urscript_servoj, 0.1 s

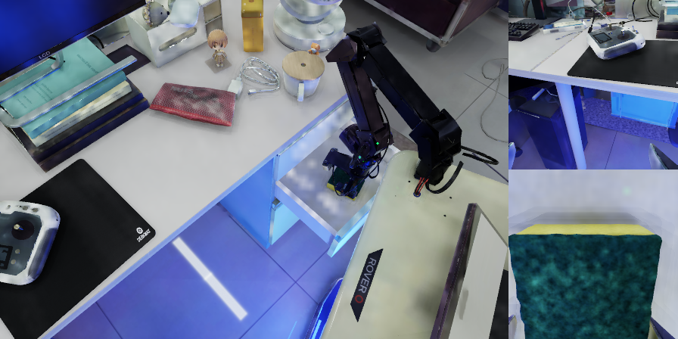R joints -31 166 34 50 -2 -26, 144 -379 -289, 8 -1 -100, -8 -100 0, 79. L joints -4 0 0 -9 -7 4, 235 301 121, 98 5 -19, 4 -100 -8, 87. Camera 141 270 724, 24 -47 -85, -89 -46 0
servoj([-0.5472, 2.9045, 0.5857, 0.8802, -0.0412, -0.4513]) # right
rq_move(25) # right
servoj([-0.0689, -0.0045, 0.0087, -0.1595, -0.1250, 0.0705]) # left
rq_move(0) # left

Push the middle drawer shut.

servoj([-0.5839, 2.7404, 0.4736, 0.8239, -0.0528, -0.4580]) # right
rq_move(49) # right
